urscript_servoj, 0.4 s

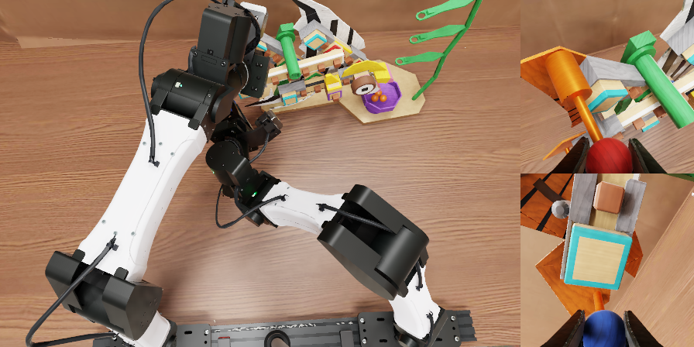R joints 51 123 71 38 48 76, 455 84 180, 99 3 -11, -9 -42 -90, 25. L joints -25 102 105 -43 -4 -3, 464 44 321, 71 -27 -65, -36 -93 0, 26. Camera 44 46 888, 34 -2 -94, -6 -100 0
servoj([0.8869, 2.1448, 1.2434, 0.6624, 0.8346, 1.3197]) # right
rq_move(186) # right
servoj([-0.4404, 1.7756, 1.8354, -0.7556, -0.0661, -0.0534]) # left
rq_move(185) # left

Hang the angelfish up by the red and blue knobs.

servoj([0.8545, 2.1877, 1.1881, 0.7006, 0.8204, 1.3029]) # right
rq_move(193) # right
servoj([-0.4399, 1.7842, 1.8497, -0.7767, -0.0744, -0.0549]) # left
rq_move(199) # left
